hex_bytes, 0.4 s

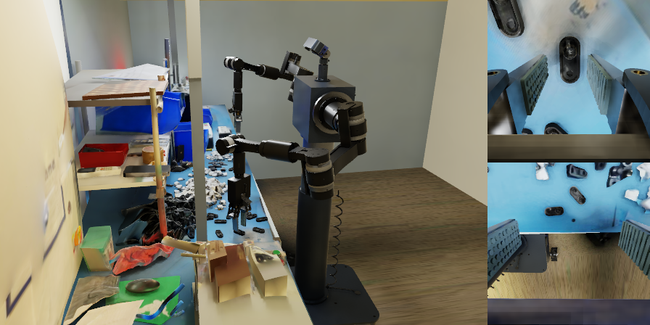R -35 624 2215, -2 100 -1, -11 1 99, 84. L -17 820 1524, 0 100 0, -63 0 -77, 38. Camera 857, 0 34 94, 100 0 0

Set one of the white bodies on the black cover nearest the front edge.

80080080080080080000065F6346617F9777839763
